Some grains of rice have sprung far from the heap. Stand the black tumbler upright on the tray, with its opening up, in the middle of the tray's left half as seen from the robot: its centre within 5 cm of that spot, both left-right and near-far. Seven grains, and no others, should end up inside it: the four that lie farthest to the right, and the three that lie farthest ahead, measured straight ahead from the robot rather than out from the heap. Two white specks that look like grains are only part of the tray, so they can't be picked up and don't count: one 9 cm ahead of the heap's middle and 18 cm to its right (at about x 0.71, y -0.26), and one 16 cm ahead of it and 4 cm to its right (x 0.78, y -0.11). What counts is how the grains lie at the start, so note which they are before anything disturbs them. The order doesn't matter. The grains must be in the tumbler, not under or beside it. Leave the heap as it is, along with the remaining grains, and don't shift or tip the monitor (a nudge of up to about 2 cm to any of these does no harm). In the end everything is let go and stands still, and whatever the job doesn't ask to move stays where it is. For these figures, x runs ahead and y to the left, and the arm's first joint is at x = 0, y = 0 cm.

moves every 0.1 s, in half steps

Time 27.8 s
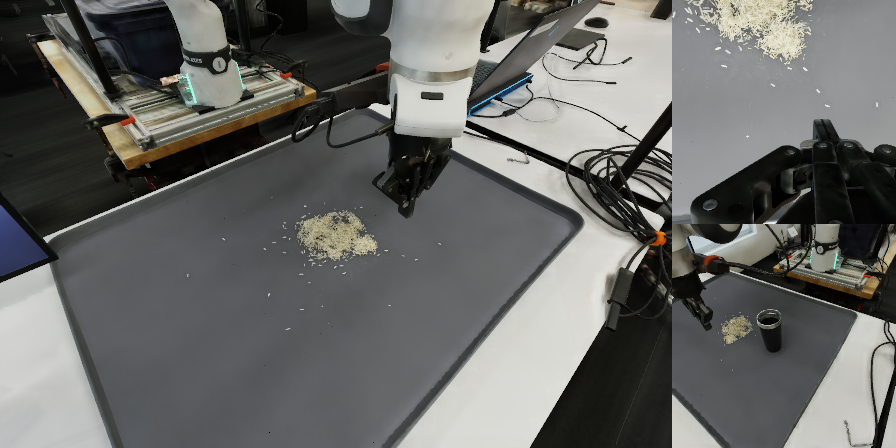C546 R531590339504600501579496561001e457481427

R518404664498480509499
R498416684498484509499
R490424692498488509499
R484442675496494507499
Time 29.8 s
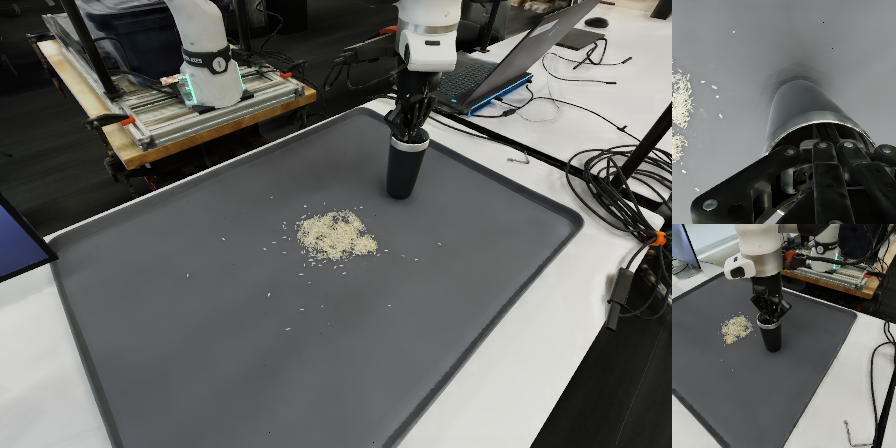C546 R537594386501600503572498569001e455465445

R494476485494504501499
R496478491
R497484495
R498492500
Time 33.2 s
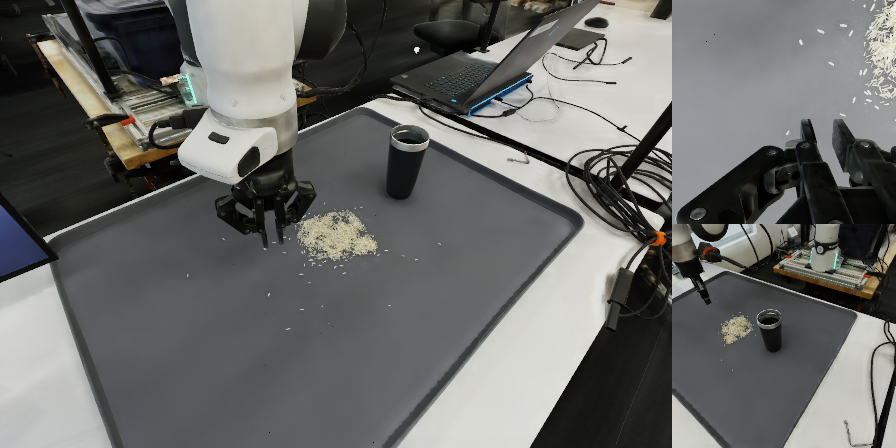C546 R477601327496600502594503534019e443475424

R482598420496500493500
R500592440496498493500
R512576458498498492500
R518562467498496490500
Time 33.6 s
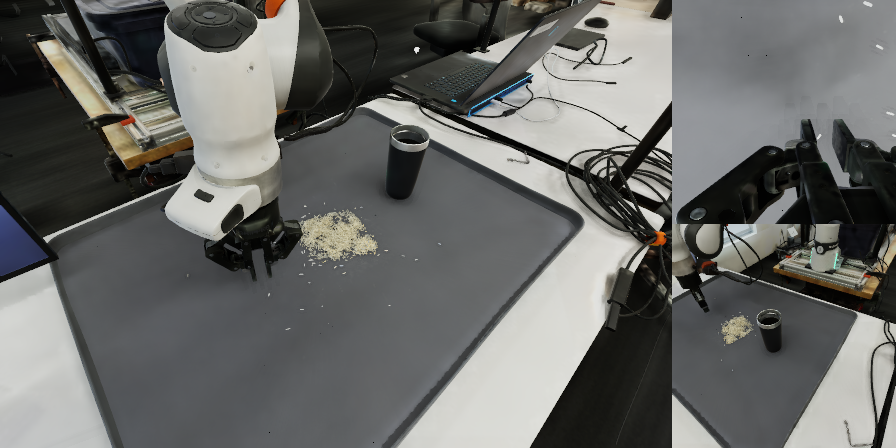C546 R474612322496600502594503534019e444483417

R517546471496498491500
R516538473496498491500
R515530476496498491500
R515526478498498490500
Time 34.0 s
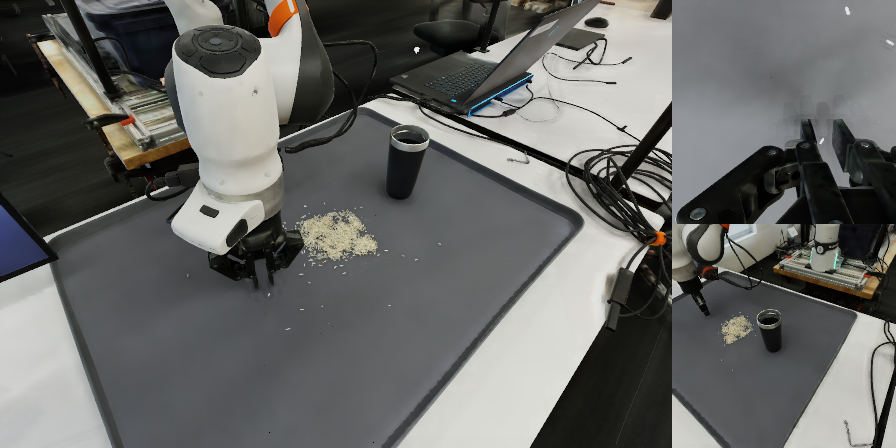C546 R474616321496600501594503534019e445486415

R513524478498498490500
R514522480498498490500
R514520480496498493500
R514520482496498493500
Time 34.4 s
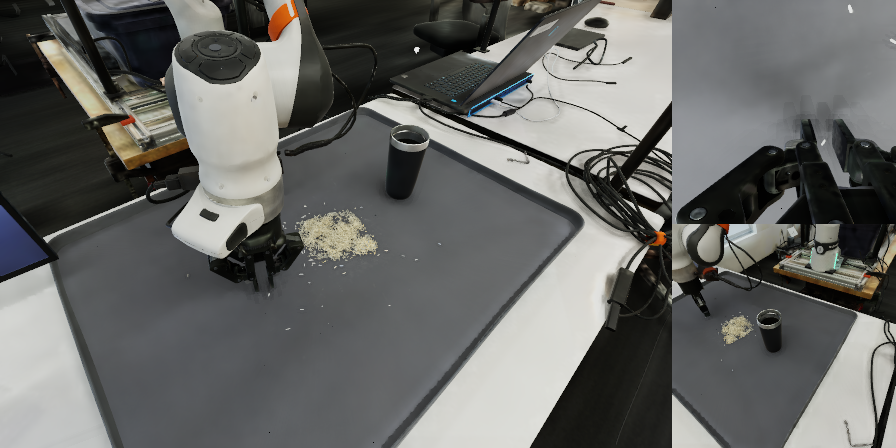C546 R474617321496600502594503534019e445486415

R516520482496498493500
R514520482496498493500
R514520482496498493500
R516520482496498493500
R516520482496498493500
R516520482496498493500
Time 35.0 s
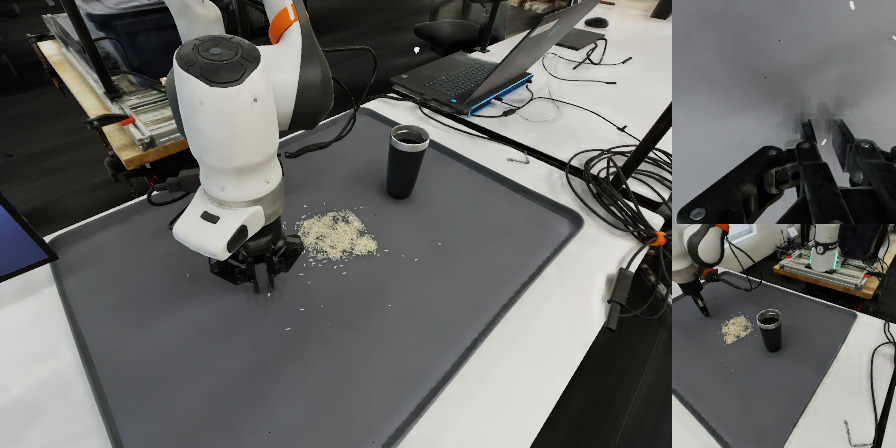C546 R475618320497600501594503535019e445487414

R513518484498498492500
R510514489499500494500
R504506493
R501504498
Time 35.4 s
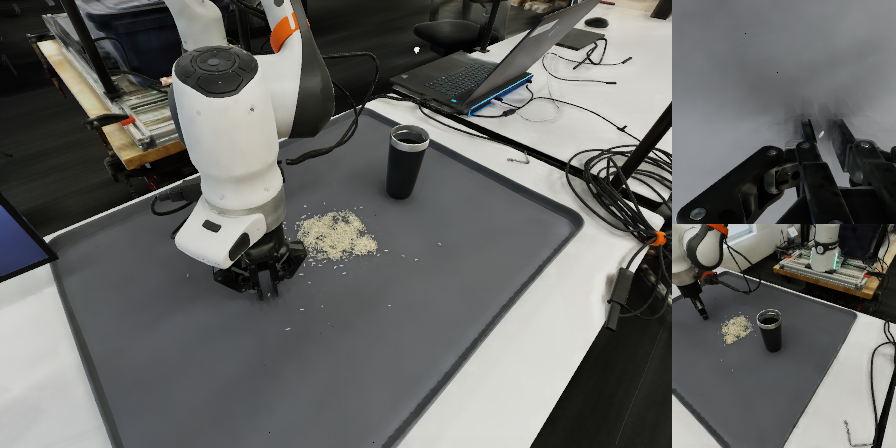C546 R476619318499600500594501535019e445489413

hold
R499504502
R499502502
R499502502
R499502502
R499502502
R499502502
R499502502
R499502502
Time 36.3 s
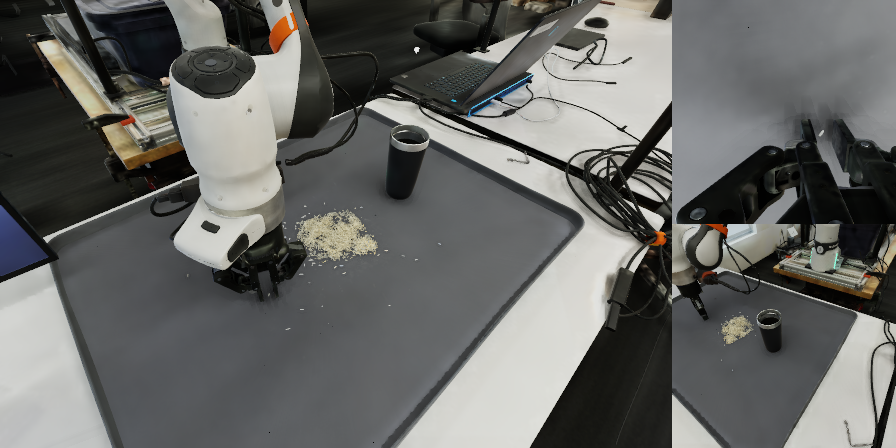C546 R476619318500600500594500535019e445489413

R499502502500500500481
R499502502500500500481
R499502502500500500484
R494502501500500502494
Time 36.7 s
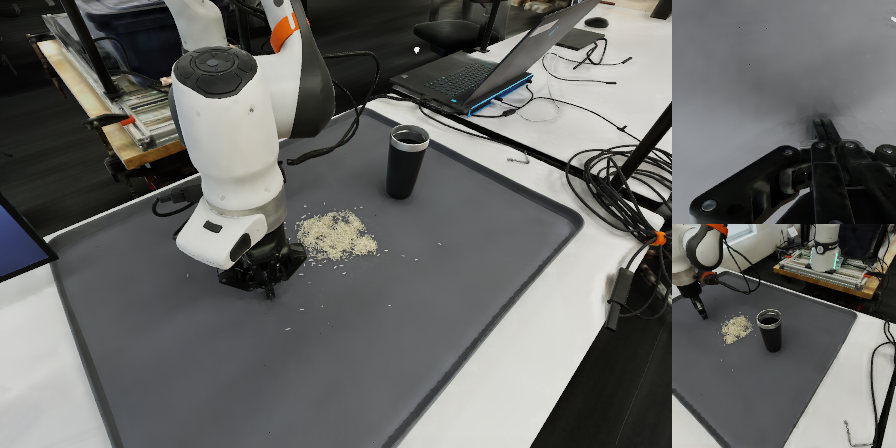C546 R477620318500600500594500535002e445489413

R492500502
R492500502
R494486501
R494470501
R503438505
R514406507
R545384514502496501498
R571374528502492501498
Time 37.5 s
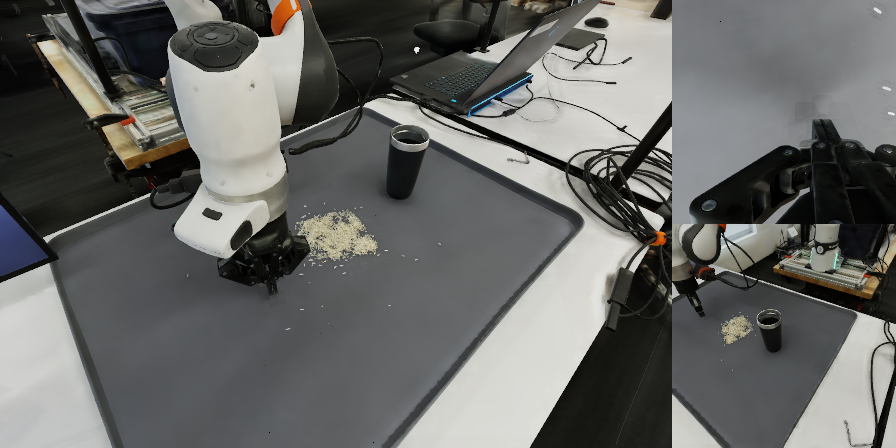C546 R480613317501600499593499536002e445486415

R611380540503486503498
R640392550503484503498
R656400554503480505498
R660404555504478507498
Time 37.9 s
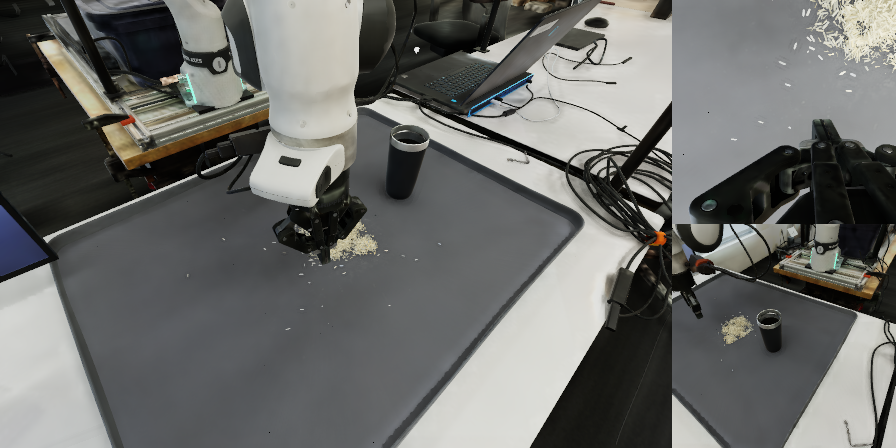C546 R502600324504600499589497546002e450482420

R650404564502474508498
R640402572500474508498
R611406592500476508498
R585408611500478510498
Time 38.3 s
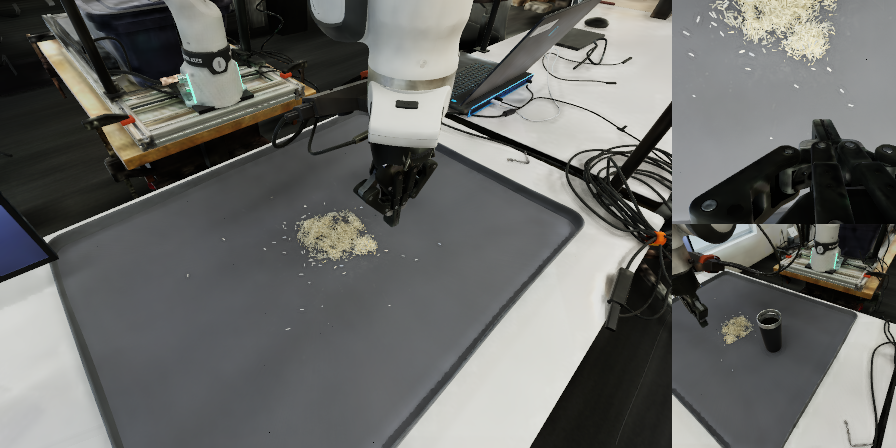C546 R526590335504600500581497558002e456481426

R553410639500478510498
R530414662500480510498
R512424682500484510498
R503434695498488509498
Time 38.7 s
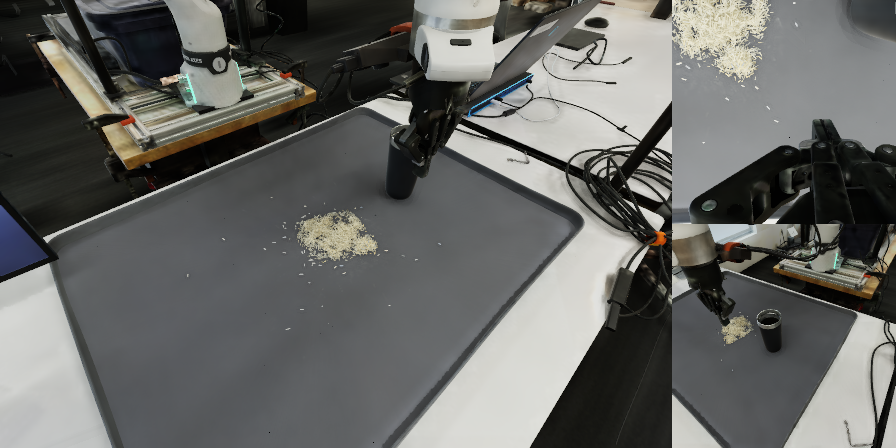C546 R537583356503600502574497567002e457473435

R495450678498494507498
R492462659495498505498
R484472619493502506498
R481476589493502504498
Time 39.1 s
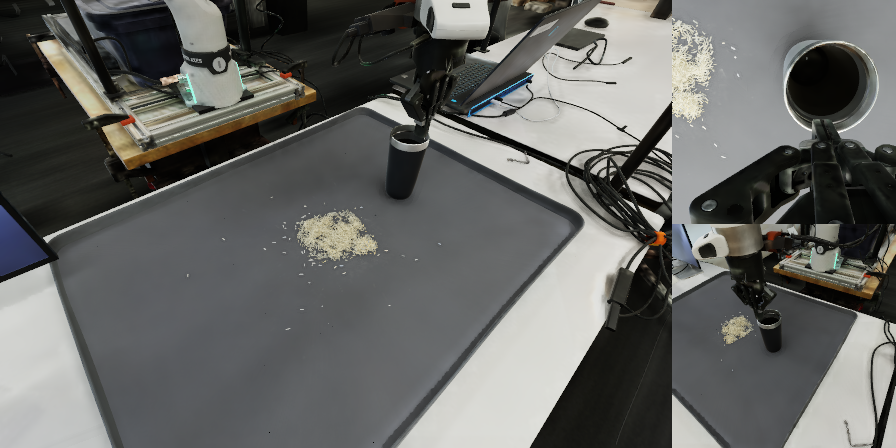C546 R540581378501600503572497569002e454465445

R480490550493502504498
R478500526493504504498
R480514509493504504498
R482524502493504504498
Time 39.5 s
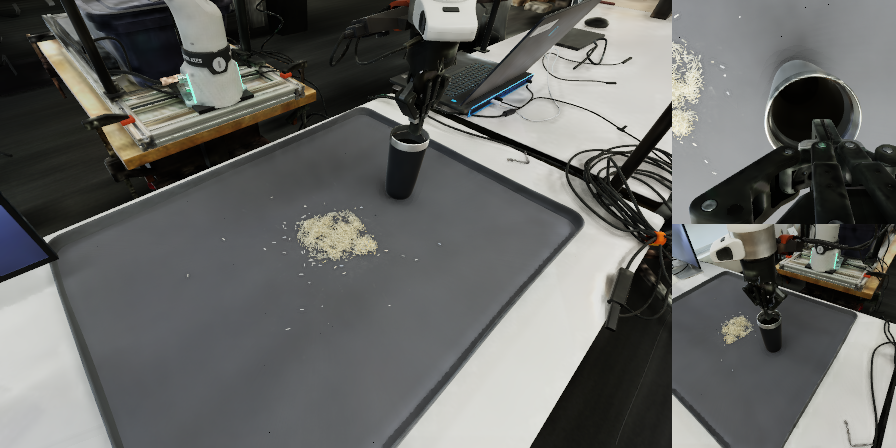C546 R539584383501600503572497569002e454463447

R487530499494502501498
R491534496494502501498
R493528496495502503498
R492520494495502503498
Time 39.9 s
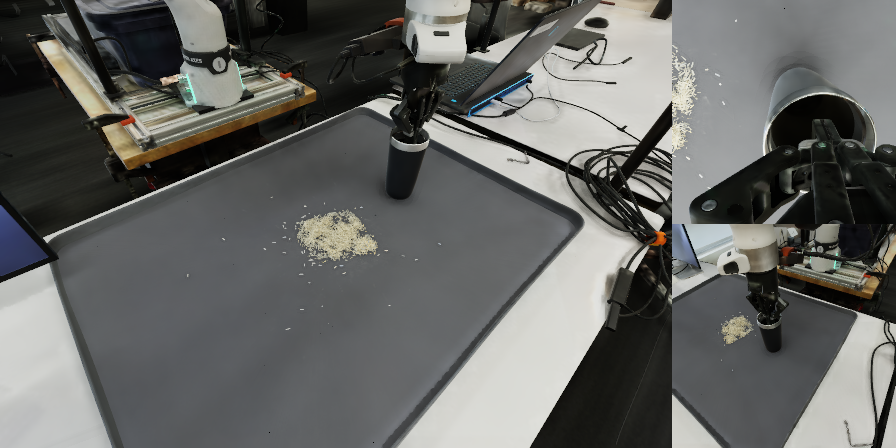C546 R538591384501600503572497569002e455465445

R494504491495502503498
R494492491494502501498
R494484491492502502498
R494480491492502502498
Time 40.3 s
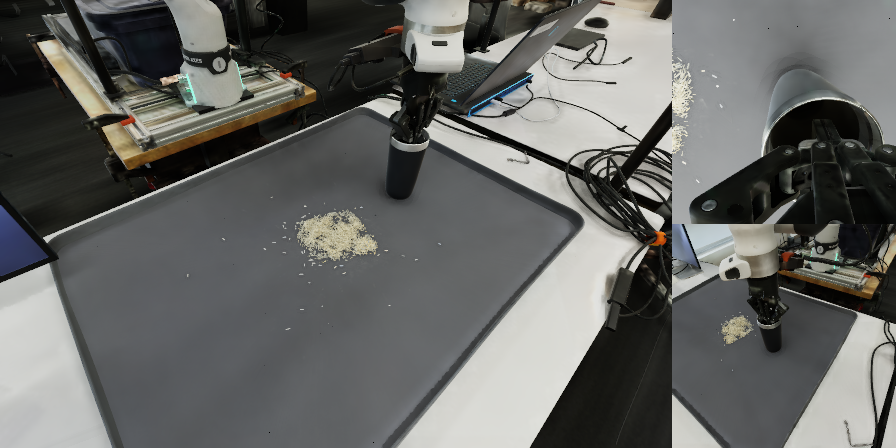C546 R539593384501600503572497569002e456466444

R492480492495502503498
R492480494495502503498
R493482496495502503498
R493482498
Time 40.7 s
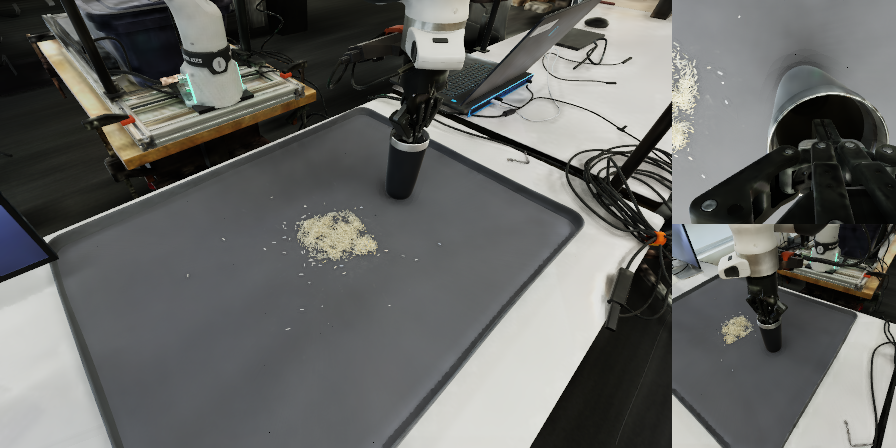C546 R538592383500600501572499569002e456466445

R494486501
R495492505
R493498506
R493500506
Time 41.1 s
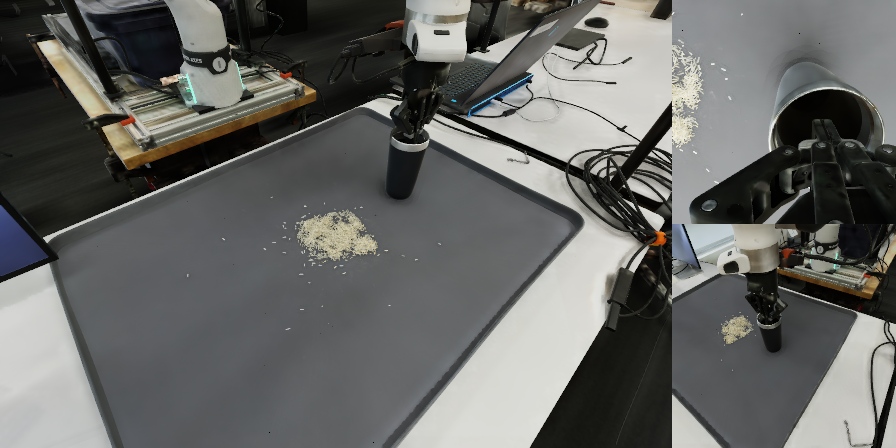C546 R538591383500600499573500569002e455465445

R495502503
R497500503
hold
hold
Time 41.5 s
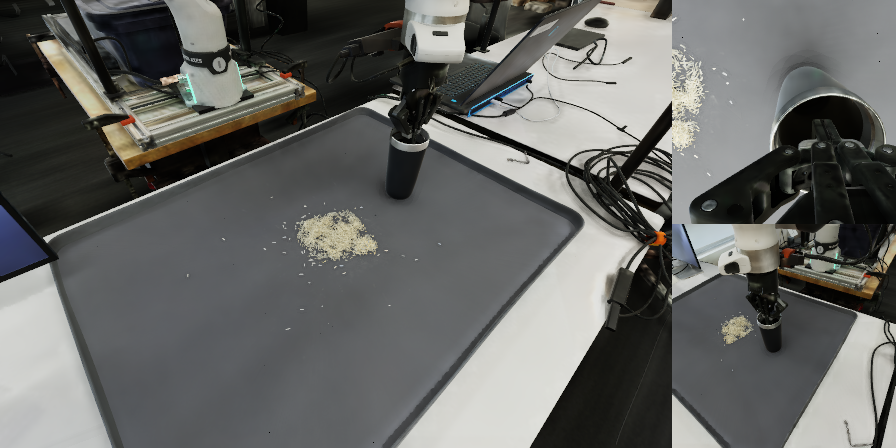C546 R538591383500600500573500569002e455465446

hold
hold
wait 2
R502484500500500500517
R502468500500500500517
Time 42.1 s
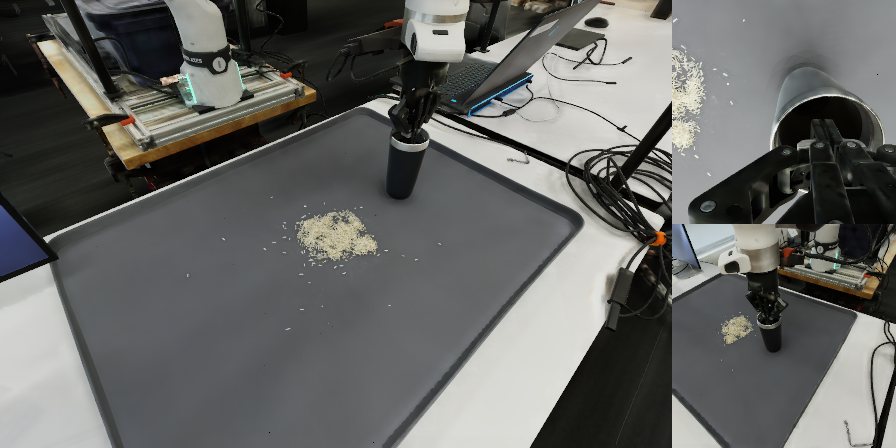C546 R537590383499600500573500569009e455464446

R500440498500500500515
R499418496500500498506
R482420486500502498500
R466432478
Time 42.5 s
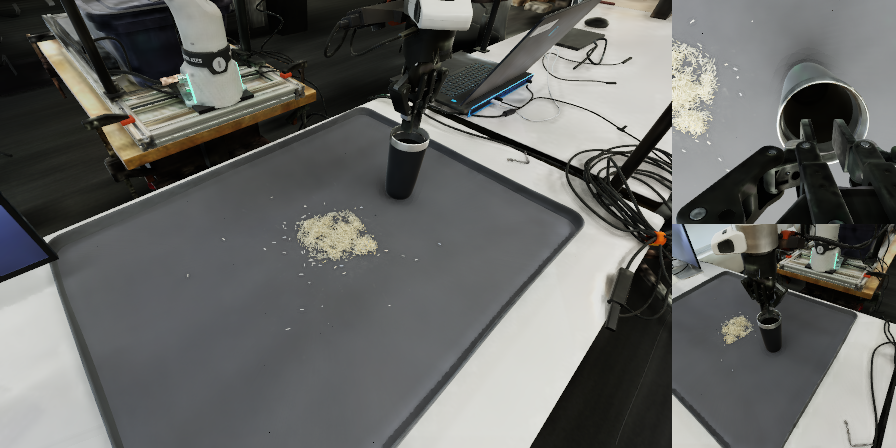C546 R536580382499600499573502568019e451461449

R433460461501508498500
R407484449503512497500
R375508436503518497500
R358520428505522497500
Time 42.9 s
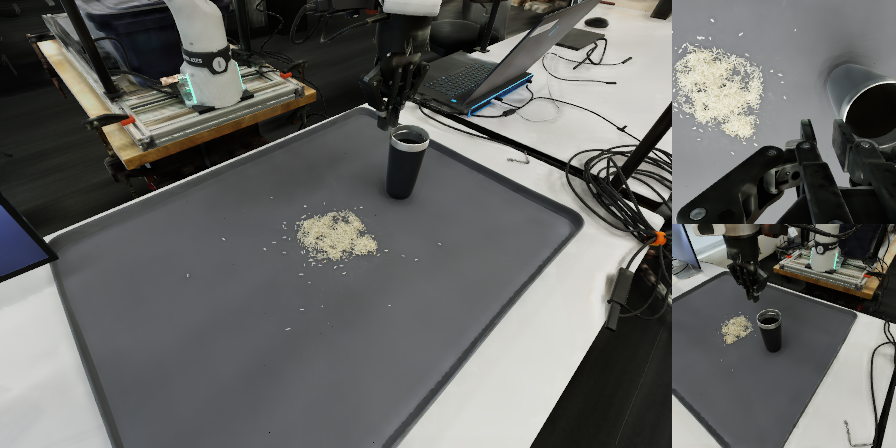C546 R521576373497600499578503562019e446458450

R354532425505528495500
R355540423502532491500
R361550421500534490500
R365558420498536490500
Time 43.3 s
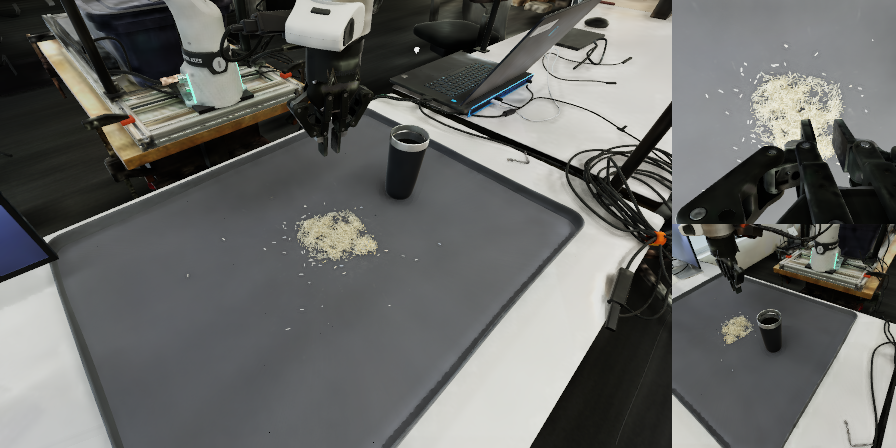C546 R497581361496600501588503547019e440457447

R368562417498536490500
R371566413498536490500
R372570408498534492500
R373574404496532493500
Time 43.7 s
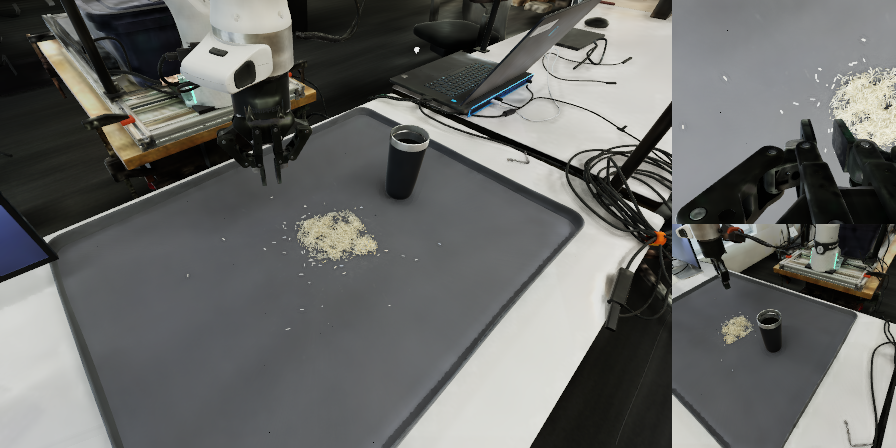C546 R474589350497600502596503528019e437459442

R372576400496528493500
R373576396496524493500
R381576396496514493500
R390576396496506493500
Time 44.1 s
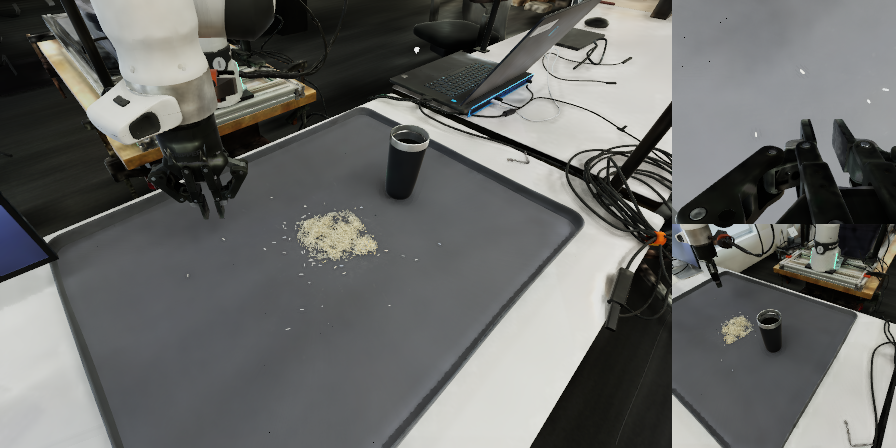C546 R452598339498600502599502516019e434463433

R415582408495500495500
R437590421495498495500
R469590440495498495500
R488586451495498495500
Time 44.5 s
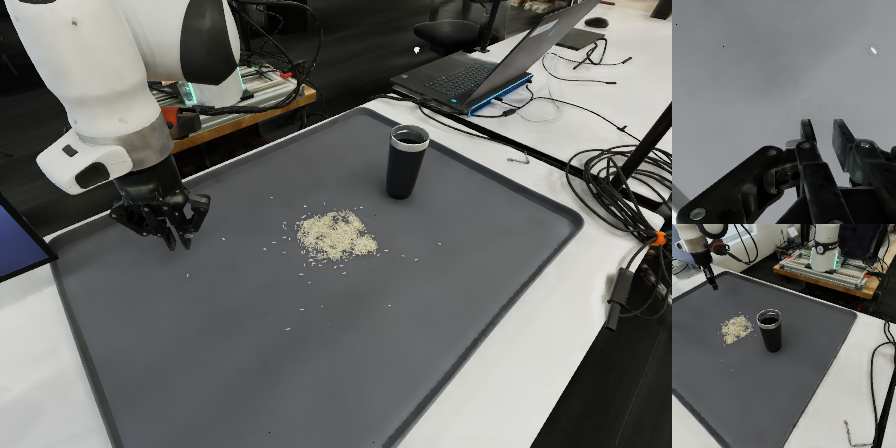C546 R440608332497600502599502515019e433470425

R503572462495498495500
R508560467494498493500
R511546470494498493500
R510538473496496493500
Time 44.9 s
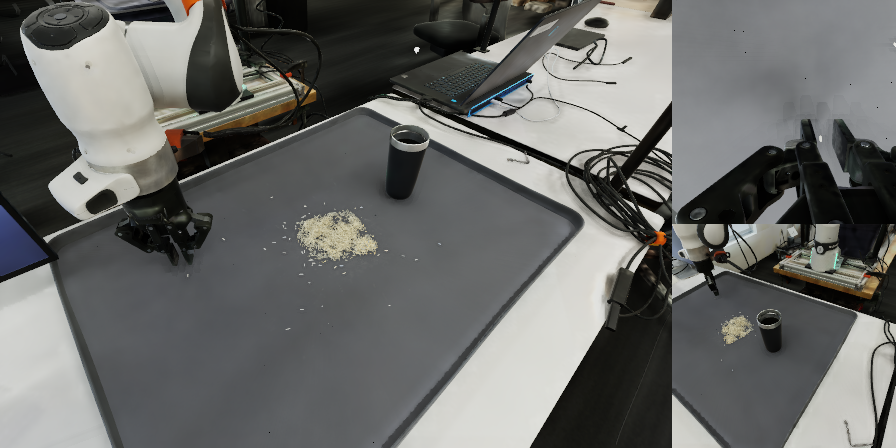C546 R439615331497600502599503515019e434474421

R510532473496496493500
R510528475494498493500
R508526475494498493500
R509524477494498493500
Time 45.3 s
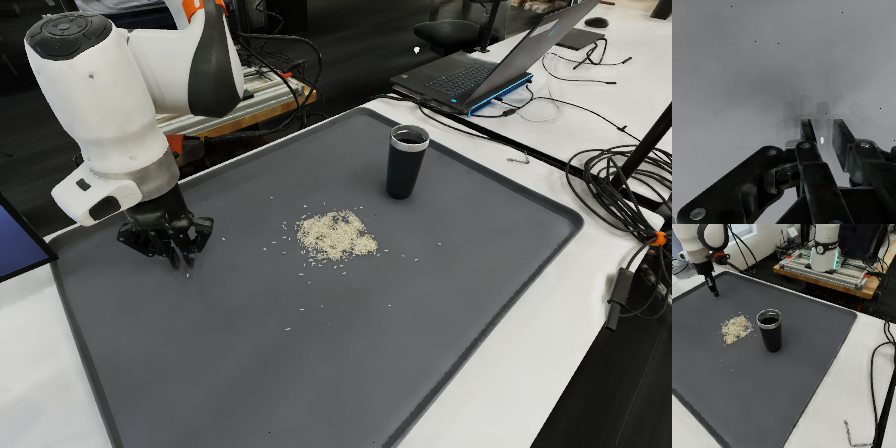C546 R439616330497600502599503515019e434475420

R509524477494498493500
R509522477496498493500
R509522479496498493500
R509522479496498493500
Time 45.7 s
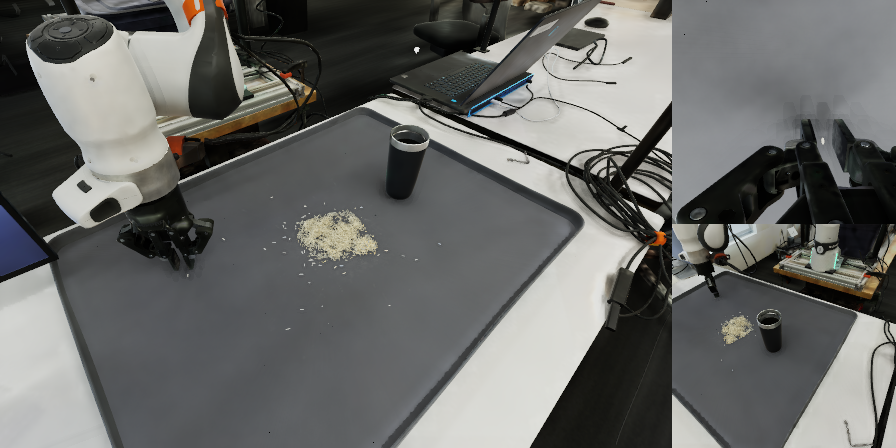C546 R439617330497600502599503515019e434476419

R509522479496498493500
R509522479496498493500
R509522479494498493500
R509522479494498493500
R509522479494498493500
R506520482497500495500
R503514487
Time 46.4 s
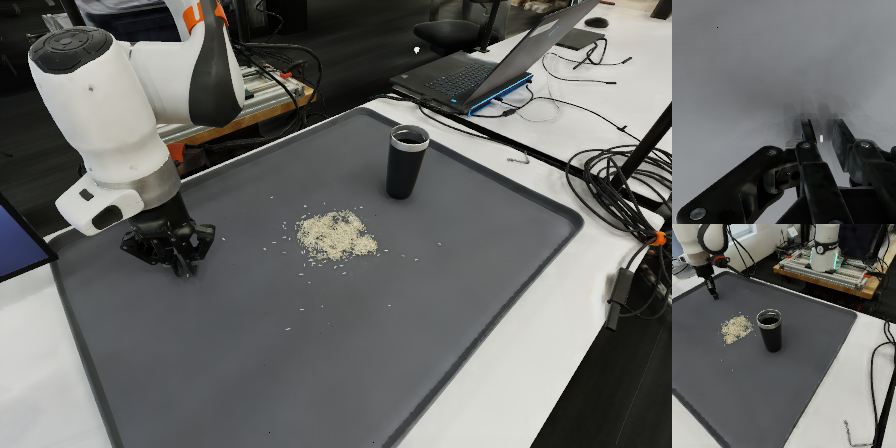C546 R440619328499600501599501516019e434477418

R502508491
R503504497
R502504501
R501504504
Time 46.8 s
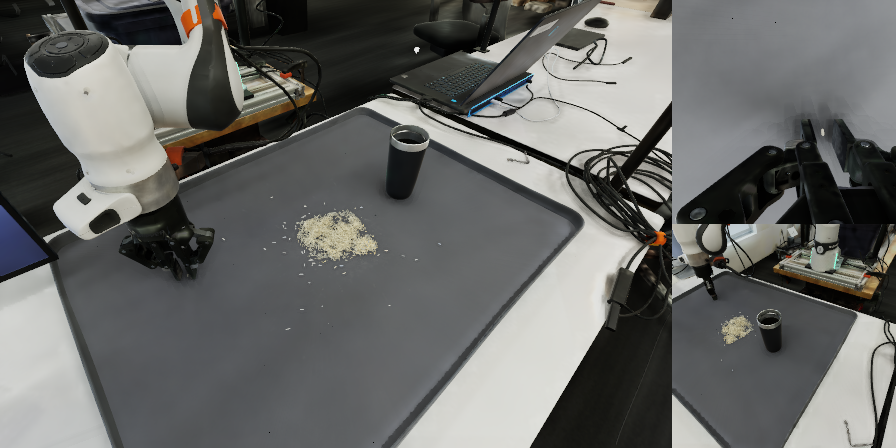C546 R440619327500600500599500516019e434478417

R501504504
R501504504
R501504504
R501504504
R501504504
R501504504
R501502504
R501502504500500500481
R501502504500500500481
R499502504500500500484
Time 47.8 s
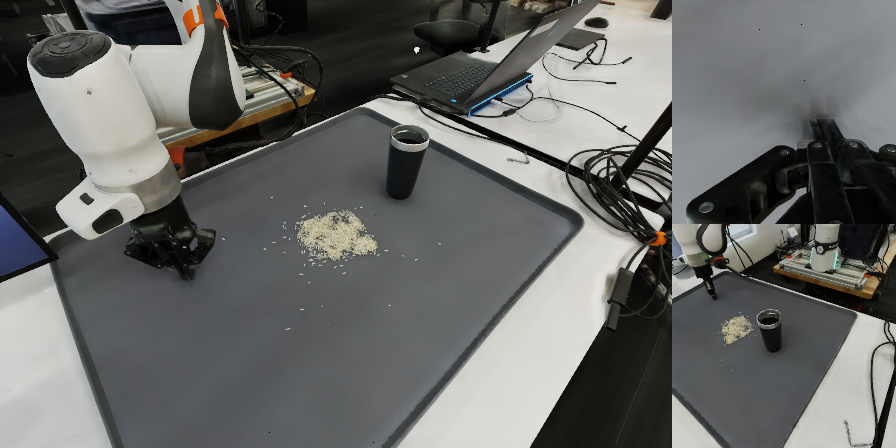C546 R441620327500600500599500516003e434478417

R495502503500500500494
R493494504
R493494504
R493480504
R493466504
R500434510
R507404519
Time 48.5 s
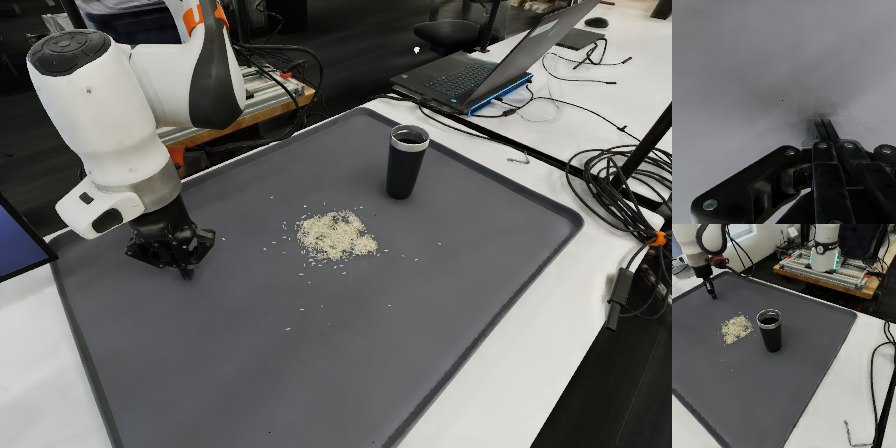C546 R442618326501600499599500516001e434477418

R527386541500496502499
R544380567502494501499
R569390602505488503499
R583402628505482505499
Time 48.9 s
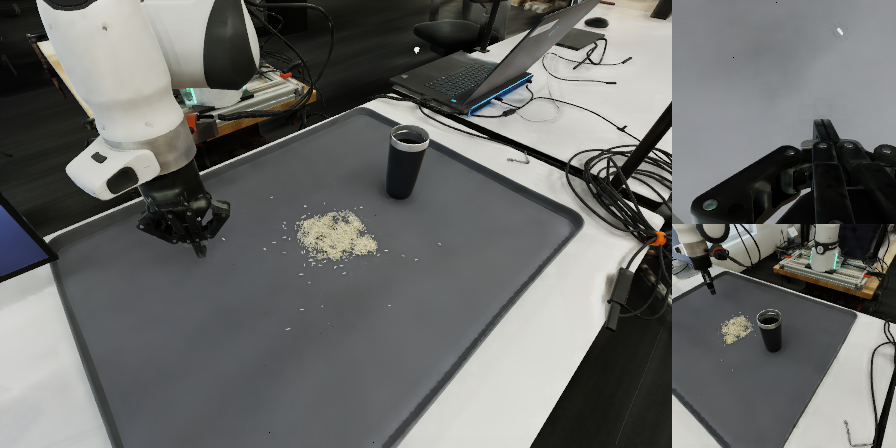C546 R451607332502600498598498521001e435470426

R596410647505476505499
R603414656503470505499
R603412658503468505499
R600412654501464504499
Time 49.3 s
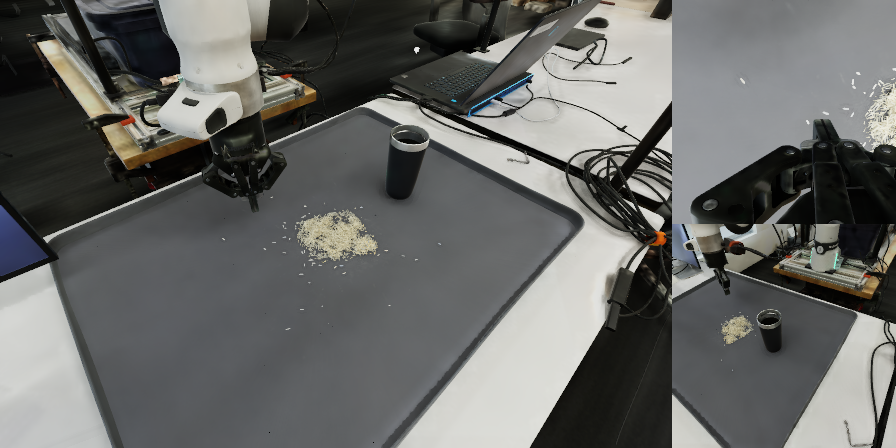C546 R471599351502600500593498537001e437461438

R600410646501464504499
R601410640501464504499
R605408624501464506499
R612408610500466506499
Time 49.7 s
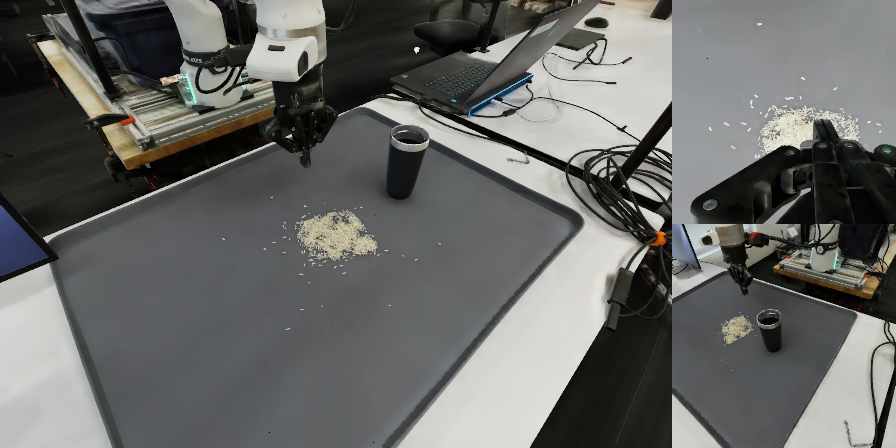C546 R492590370503600501584497555001e437455449

R622408583500468506499
R630410560498472507499
R639424538498480507499
R646438523498486509499
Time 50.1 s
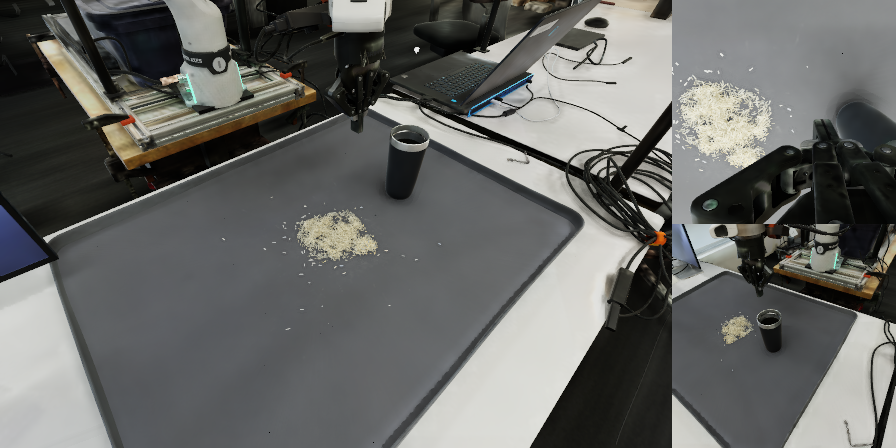C546 R515580382504600500574497567001e440454454

R633460512500494508499
R619480505500498508499
R590490496500502510499
R565492490499504511499
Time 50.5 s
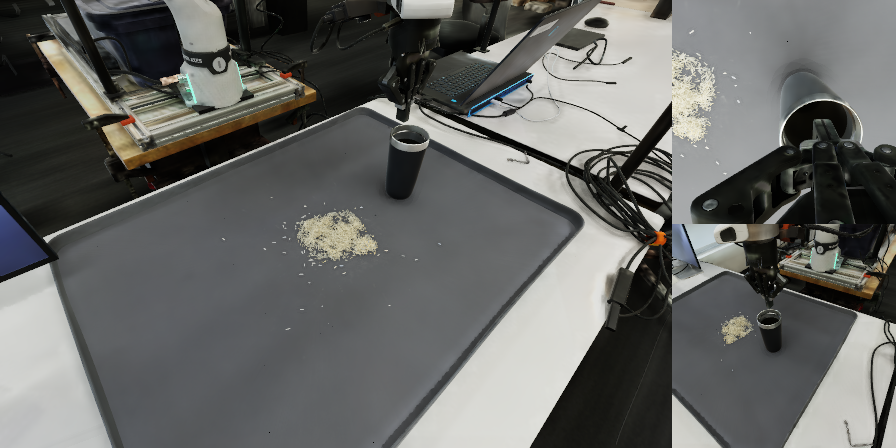C546 R534579386504600501572496570001e447458451

R533500485498504509499
R510508483498504509499
R494520483498504509499
R488528484496504509499
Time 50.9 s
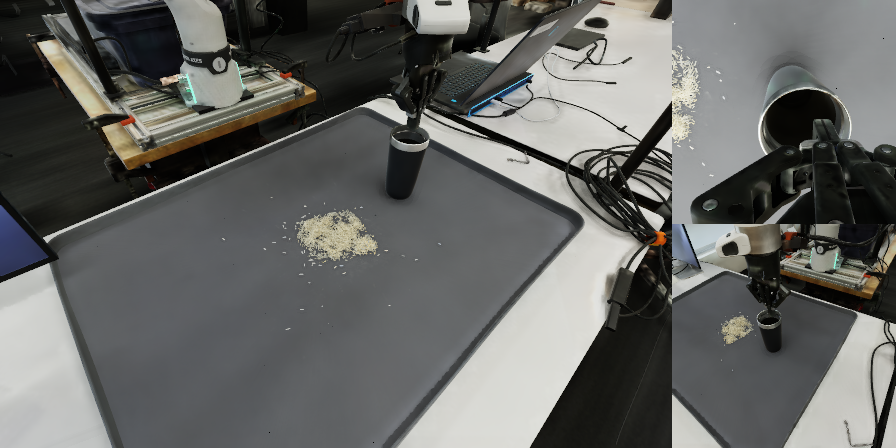C546 R538583386502600503572496569001e452461448

R490532484496504507499
R491532482495502505499
R493524481495502503499
R493516481493502504499
